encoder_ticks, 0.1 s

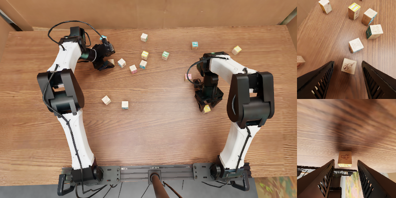R joints 4 126 85 -80 5 -9, 278 -247 31, -49 -13 -86, 26 -97 0, 55. L joints 7 146 120 -53 37 73, 536 216 39, 23 -58 -78, -94 -34 -3, 61. Camera 66 33 790, 32 -1 -95, -3 -100 0
2093,3485,3013,1138,2101,1947,55,2133,3709,3417,1445,2464,2882,61

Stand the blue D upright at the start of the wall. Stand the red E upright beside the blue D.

2094,3490,3008,1146,2099,1948,56,2133,3721,3407,1454,2454,2878,62
